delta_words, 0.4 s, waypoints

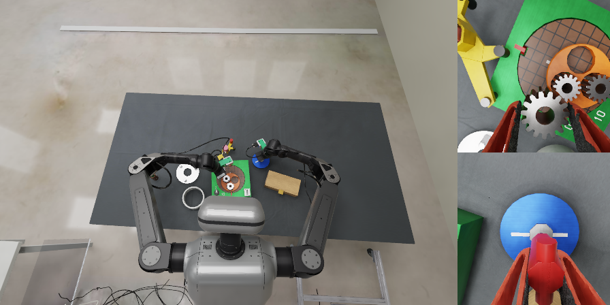R 195 1149 422, -6 98 18, 92 -2 38, 22. L -45 1080 324, 27 95 14, 45 0 -89, 42. Camera 1225, 0 93 37, 100 0 0

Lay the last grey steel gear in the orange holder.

R tipaway 0 close 22 L right 71 down 37 near 36 tipaway 1 tipright 2 close 42
